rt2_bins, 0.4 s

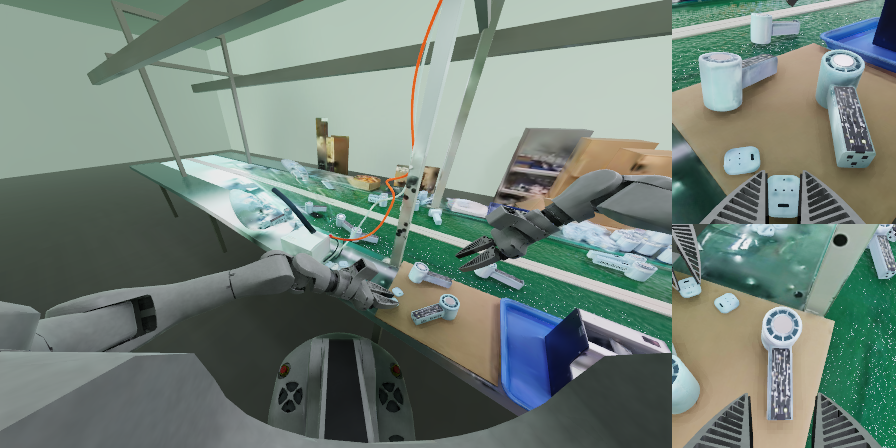R 244 -405 134, 27 47 -84, 94 -30 14, 50. L 173 -164 33, 19 -82 -55, -97 -23 0, 25. Base. Camera -238 24 557, 87 0 -50, 0 -100 1

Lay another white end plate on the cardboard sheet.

0 128 128 128 128 128 128 147 131 128 122 128 127 129 175 128 128 128
